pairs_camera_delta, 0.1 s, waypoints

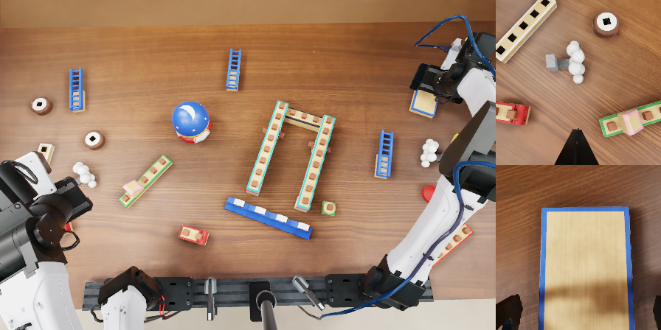R 514 -225 866, 19 -19 96, 93 35 -11, 88. L -353 57 600, -31 -20 93, 84 -51 17, 0. Camera 780, 0 -30 -95

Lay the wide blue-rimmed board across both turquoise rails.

R: position x=-1 y=+8 z=+5 rotation rx=-1.4 ry=-0.4 rz=+0.1 | L: position x=+0 y=+0 z=+0 rotation rx=-0.1 ry=+0.2 rz=+0.6
